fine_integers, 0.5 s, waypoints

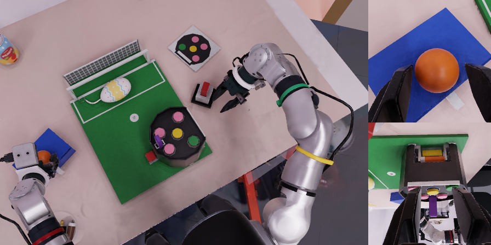R 310 -202 146, -1 59 -81, -100 0 2, 33. L 442 257 69, 66 -20 -72, -28 -96 1, 54. Camera 93 36 915, 27 -17 -95, -52 -85 0
31007,-20197,14614,-18589,18689,6250,3293,44231,25721,6881,27834,-3947,11186,5364

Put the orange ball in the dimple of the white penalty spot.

31003,-20203,14609,-18587,18691,6252,3372,44484,25853,6432,27872,-3900,11189,5068
